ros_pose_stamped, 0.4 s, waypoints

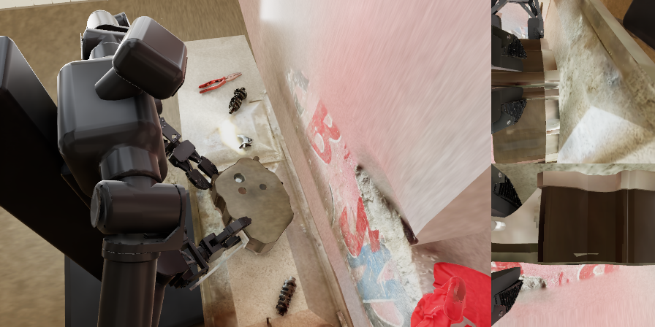R 234 -128 102, 93 33 -18, 20 -2 98, 60. L 168 62 102, 51 -70 -50, 76 64 -11, 21. Camera 96 -525 1048, 18 54 -82, 95 -32 0
right_pose: {position: {x: 0.2340, y: -0.1281, z: 0.1016}, orientation: {x: 0.470, y: 0.607, z: 0.539, w: 0.346}}
right_gripper: {position: 0.0601}
left_pose: {position: {x: 0.1677, y: 0.0620, z: 0.1017}, orientation: {x: 0.342, y: 0.796, z: -0.252, w: 0.430}}
left_gripper: {position: 0.0213}

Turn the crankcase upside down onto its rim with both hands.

right_pose: {position: {x: 0.2321, y: -0.1275, z: 0.0896}, orientation: {x: 0.426, y: 0.577, z: 0.573, w: 0.397}}
right_gripper: {position: 0.0193}
left_pose: {position: {x: 0.1632, y: 0.0614, z: 0.0777}, orientation: {x: 0.355, y: 0.764, z: -0.232, w: 0.486}}
left_gripper: {position: 0.0000}
